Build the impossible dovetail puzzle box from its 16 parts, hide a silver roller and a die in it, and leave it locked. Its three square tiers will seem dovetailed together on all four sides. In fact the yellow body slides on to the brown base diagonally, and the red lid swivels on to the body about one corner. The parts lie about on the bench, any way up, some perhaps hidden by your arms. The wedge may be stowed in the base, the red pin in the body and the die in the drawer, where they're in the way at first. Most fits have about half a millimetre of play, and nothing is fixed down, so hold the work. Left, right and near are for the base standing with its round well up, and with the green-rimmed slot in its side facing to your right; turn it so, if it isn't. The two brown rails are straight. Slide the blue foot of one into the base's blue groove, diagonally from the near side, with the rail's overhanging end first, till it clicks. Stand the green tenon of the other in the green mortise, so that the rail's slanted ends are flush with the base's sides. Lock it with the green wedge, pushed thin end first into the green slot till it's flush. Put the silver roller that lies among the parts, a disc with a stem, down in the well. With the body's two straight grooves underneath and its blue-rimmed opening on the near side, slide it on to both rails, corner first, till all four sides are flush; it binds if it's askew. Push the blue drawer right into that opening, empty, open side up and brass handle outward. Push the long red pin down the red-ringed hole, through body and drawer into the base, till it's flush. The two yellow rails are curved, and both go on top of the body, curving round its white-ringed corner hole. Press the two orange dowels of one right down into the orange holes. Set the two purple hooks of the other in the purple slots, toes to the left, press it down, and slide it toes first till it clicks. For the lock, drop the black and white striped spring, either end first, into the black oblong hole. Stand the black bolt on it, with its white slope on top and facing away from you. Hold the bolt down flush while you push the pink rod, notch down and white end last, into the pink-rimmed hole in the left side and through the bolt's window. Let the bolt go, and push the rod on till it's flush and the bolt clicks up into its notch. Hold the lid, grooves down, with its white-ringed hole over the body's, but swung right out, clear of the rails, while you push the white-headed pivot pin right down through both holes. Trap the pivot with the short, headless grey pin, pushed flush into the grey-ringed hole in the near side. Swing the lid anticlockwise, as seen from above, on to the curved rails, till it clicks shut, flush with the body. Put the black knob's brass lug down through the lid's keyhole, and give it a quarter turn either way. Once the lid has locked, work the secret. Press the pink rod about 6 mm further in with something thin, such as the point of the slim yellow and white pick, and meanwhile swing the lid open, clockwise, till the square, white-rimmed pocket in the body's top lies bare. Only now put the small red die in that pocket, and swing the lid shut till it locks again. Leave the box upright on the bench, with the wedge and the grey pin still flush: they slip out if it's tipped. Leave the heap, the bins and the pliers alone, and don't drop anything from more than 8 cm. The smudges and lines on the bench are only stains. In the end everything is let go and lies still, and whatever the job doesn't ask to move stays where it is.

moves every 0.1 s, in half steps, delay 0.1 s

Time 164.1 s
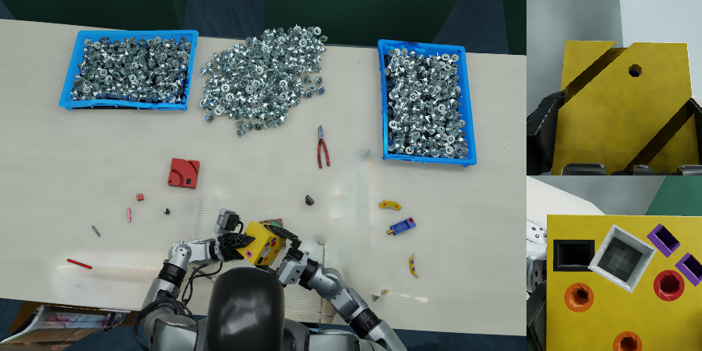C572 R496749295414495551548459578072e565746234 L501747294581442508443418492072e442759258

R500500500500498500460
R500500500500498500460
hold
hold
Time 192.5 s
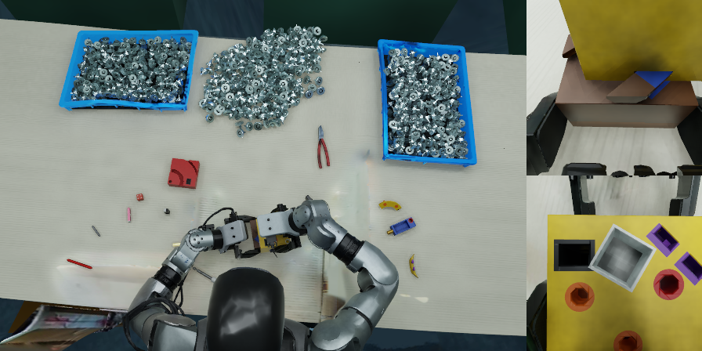C572 R506778302451586489485503599072e558732273 L501789305589542517518502402073e437756258

R496500502 L507500491
R496500502 L507500491
R496500502 L507500491
R498500502 L507500491
R500500500 L507500491
R502500498 L505500492
R504500498 L505500494
R504500498 L503500494
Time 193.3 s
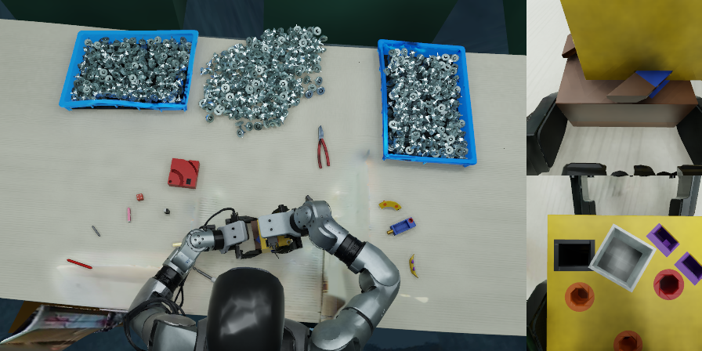C572 R506778302451586489485503599072e559732272 L501789304590541516517501401073e437756258

R504502498 L502500496
L502500496
L502500496
hold
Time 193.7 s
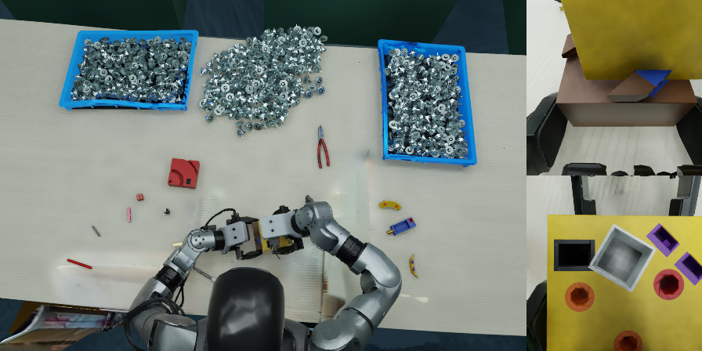C572 R507778301451586489484503599072e559732272 L502789304590541515516501401072e437756258

hold
R496500502
R491500507
R489500507
R485500509
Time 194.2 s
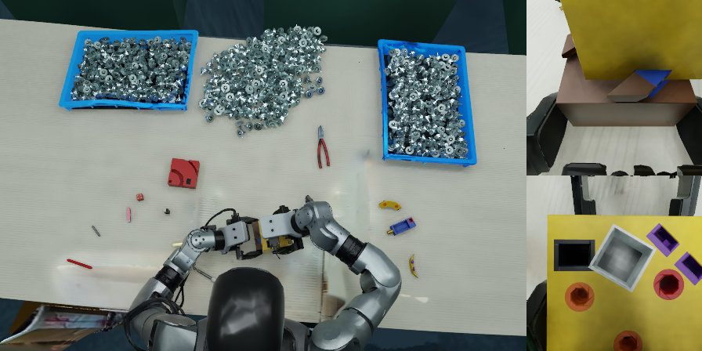C572 R507778301451586489485504599072e559731272 L502789304590541515516501401073e437756258

R483502511
R481502512
R479502512 L504500496
R479502512 L504500496
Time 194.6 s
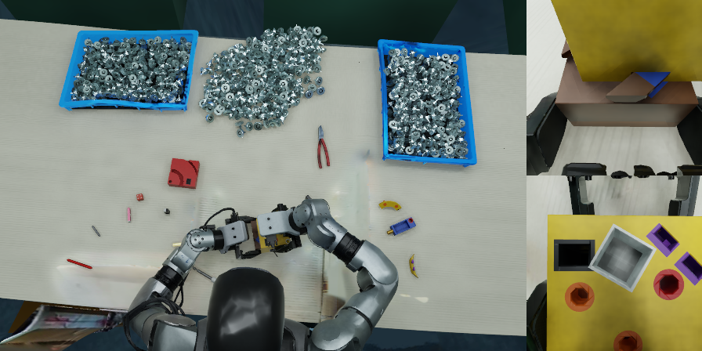C572 R506778302451586488485505599072e558732273 L501789304589542516517501401073e437756258

R479500512 L504500496
R500500500500500500490 L506500496
R500500500 L506500496
L504500496
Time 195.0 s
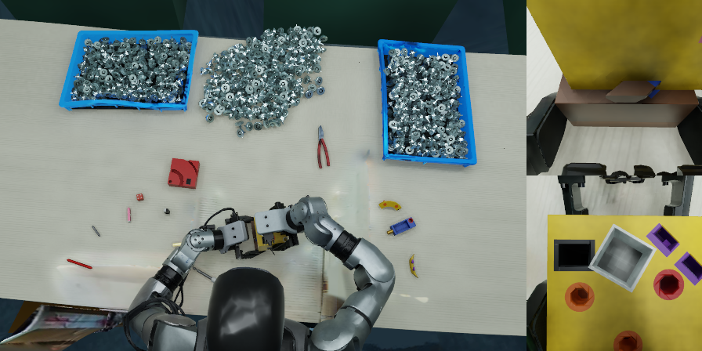C572 R504778303451586488485505599072e556732274 L501789304589542516517501401073e437756258

L502500496
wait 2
R498500500
R500500498
R502500496
R504500496
R506500496
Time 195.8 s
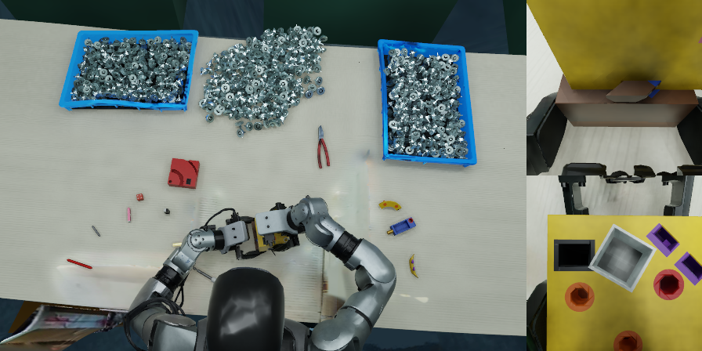C572 R505778303451586489485505599072e557732274 L501789304590542516517501401073e437756258

R508500495
R506500496
R504500498
hold
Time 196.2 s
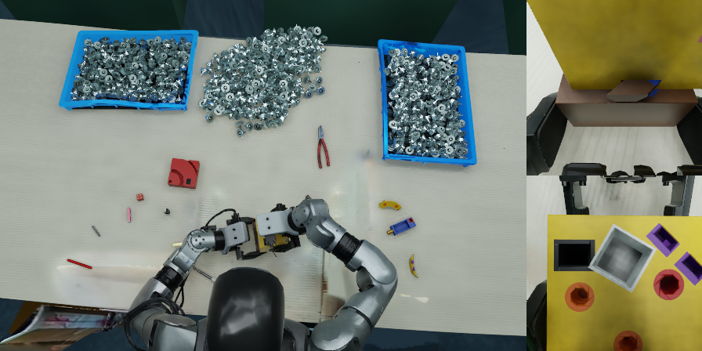C572 R505778302451586489485504599072e558732273 L502789303590541515516501401073e437756258

hold
R504500500
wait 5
R502502498506498499490
R502504498512498501490
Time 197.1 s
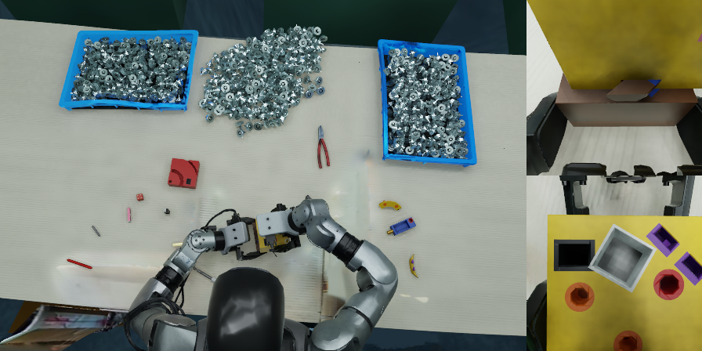C572 R505778302451586489485504599072e558732273 L502789303590541515516501401073e437756258

R500504498510498501490
R500502500506498499490
R496500502
R492500505
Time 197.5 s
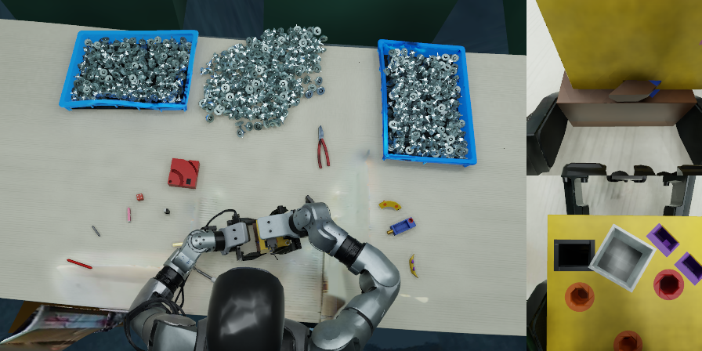C572 R506778302450586491484501599072e559732272 L502789303590541514515501401072e437756258

R491502507
R487502509
R487502509
R487502509
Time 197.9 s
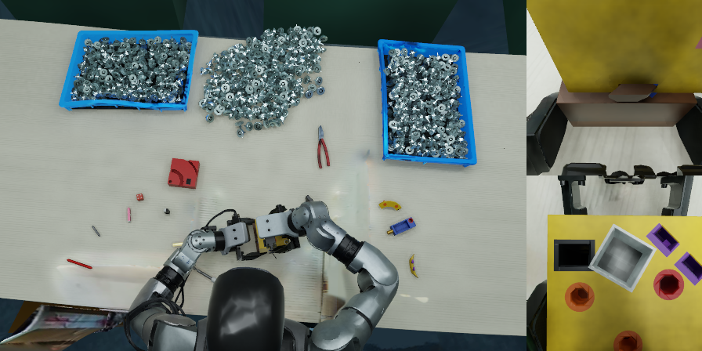C572 R505778302450586491485501599072e558732273 L502789303590541514515501401072e437756258

R491500507
R492502505
R494502504
R494500504
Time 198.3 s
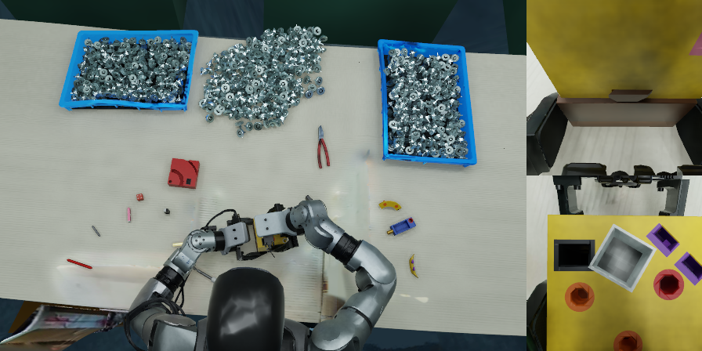C572 R504778303450586491484501599072e557732273 L502789303590541514515501401072e437756258

R494500502
R494500502
R494500502
R494502502
R494502502
R494502502
R494502502
R494502502
R496500502
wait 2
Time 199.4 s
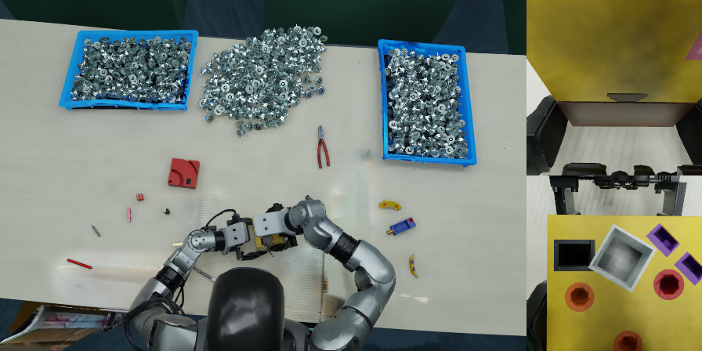C572 R503778303450586492484500599072e557732274 L502789303590541514515501401072e437756258

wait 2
R500500500500498500514 L500500502500500500514
R500500500500500500510 L500500500500500500509
R500500500500500500509 L500498502502500498506
R497500492 L502496504
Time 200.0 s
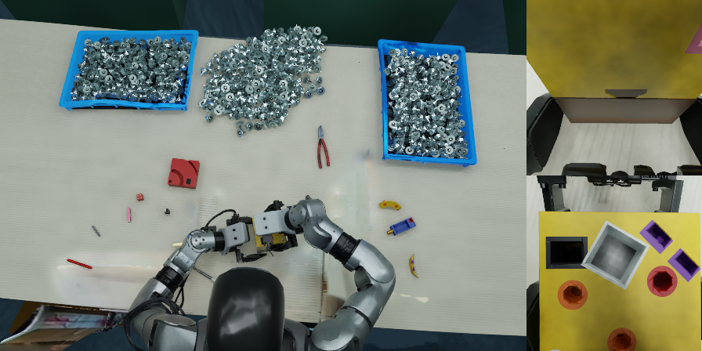C572 R504779304451587494485499599080e557732274 L502790303590542514515500401080e437756258

R497500492 L502494504
R497500492 L504494504
R497500490 L504494504
R509480493 L484484499
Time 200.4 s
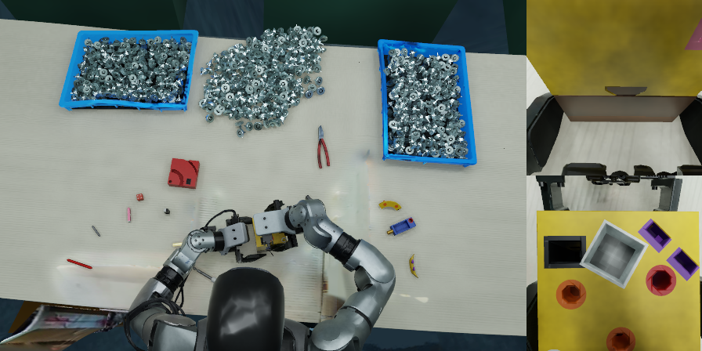C572 R504779305451587494485499599081e557732274 L501790303590542514515500401081e437756258

R522458494 L464476497
R530442495 L451466496
R530438493496498504500 L454458500
R537444487498506518500 L464444499504496496500
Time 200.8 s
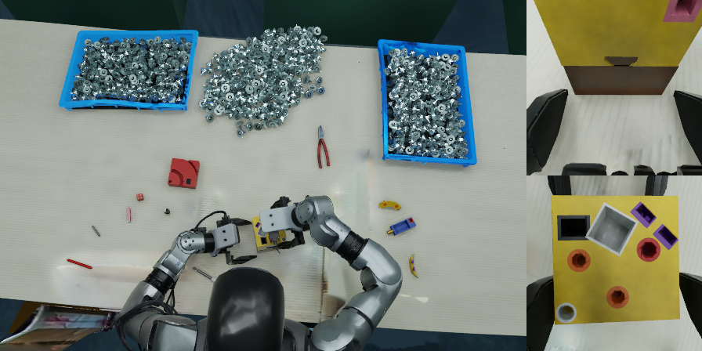C572 R508773306452588495485498599081e560729272 L494788301589543513515499401081e432754256

R547448482499516534500 L474430496505492494500
R556452475500526552500 L490446499503494494500
R556446475505532564500 L500466504505496494500
R558442477508534568500 L503484508504498496500
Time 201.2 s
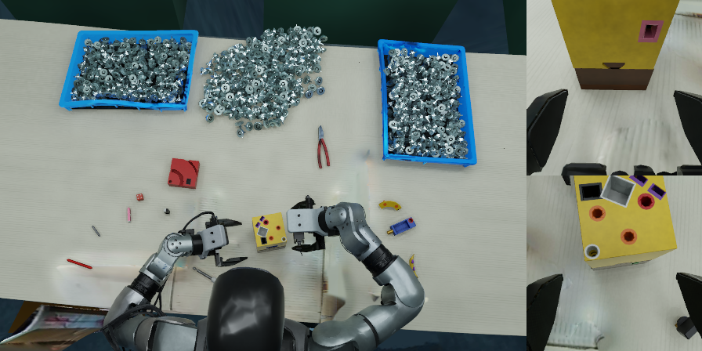C572 R519767303437578502501498600081e569727261 L490780299589542515517499401081e427750252

R557434483512534569500 L503488508
R551436492513532563500e520484422 L502490506
R548442494515528555500e511488439 L502490506
R534452497511520539500 L502490506
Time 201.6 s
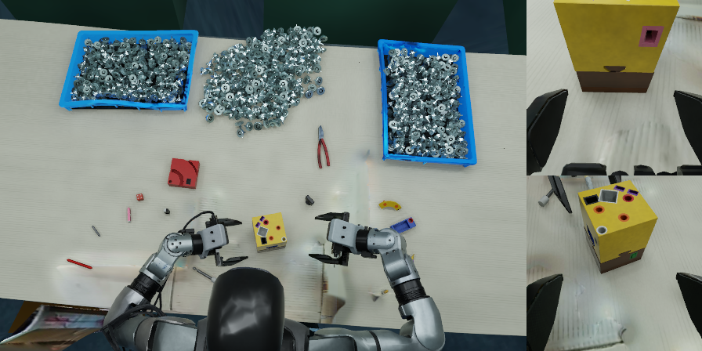C572 R530761299417551520523499597081e575726244 L490780300590542515517499401081e427750252

R526464498508514529500 L501492508
R514476497504508520500 L501492508
R510484495501504514500 L501492508
R503490494499502510500 L501492508
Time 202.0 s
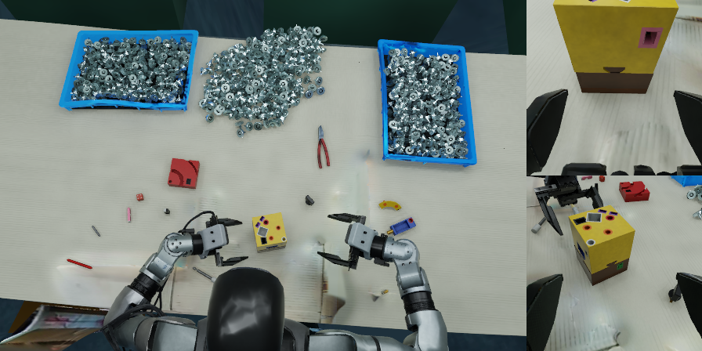C572 R534756299413538531533499594081e576726239 L490780300590542515517499401081e427750253

R501492494499500508500 L501492508
R499494494499500506500 L501492508
R499494494 L501492506
R499494494 L500494504
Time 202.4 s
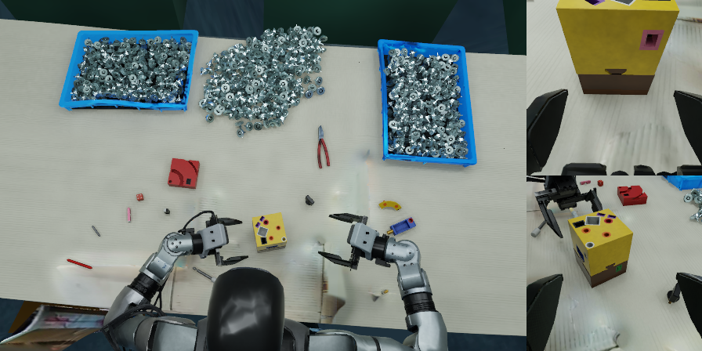C572 R535756299412536532534499594081e576726239 L490779300590541515517500401081e427750253

R499496492
R499496492
R499496492
R499496492
R499496492
R499496492
R498494494
R498496494
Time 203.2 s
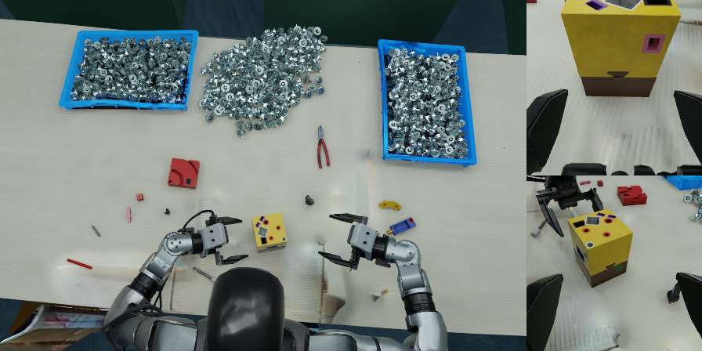C572 R535756299412536532534499594081e576726239 L490778300590540516517500402081e427750253

R498496494
R499496494
R499496494
R500496496
R500498496
R500498496
R500498496
R500498496
R500498496
R500498496
hold
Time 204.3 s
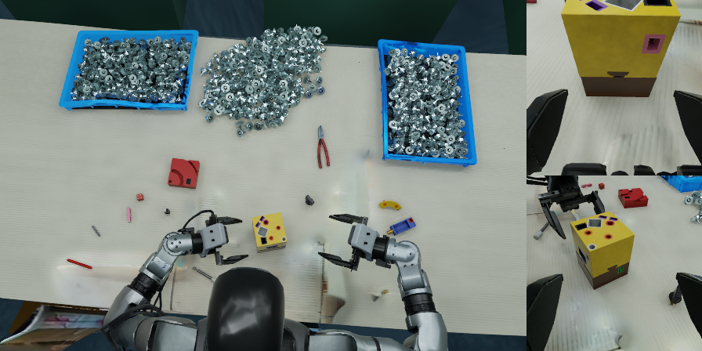C572 R535755298412534531533500594081e576726238 L490778300590540516517500402081e427750253

hold
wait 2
L514508505
L527514508500498500500
L533520507
